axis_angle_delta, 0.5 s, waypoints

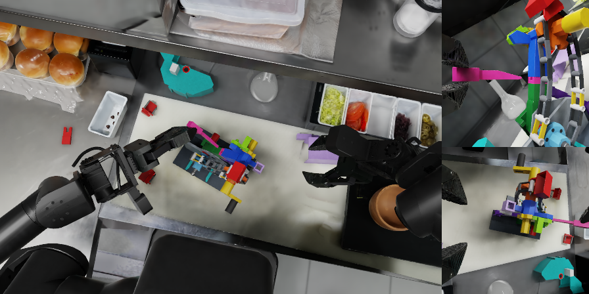R 365 -170 282, 5 52 -85, 100 -8 1, 55. L 385 122 256, 71 -63 -30, 20 60 -77, 19. Camera 153 -9 1110, 23 6 -97, 23 -97 0

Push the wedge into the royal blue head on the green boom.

right position: 0.0 0.0 0.0; gripper: 5.6
left position: -0.2 -0.7 -0.6; rotation: 0.11 0.23 0.97 0.1; gripper: 0.7
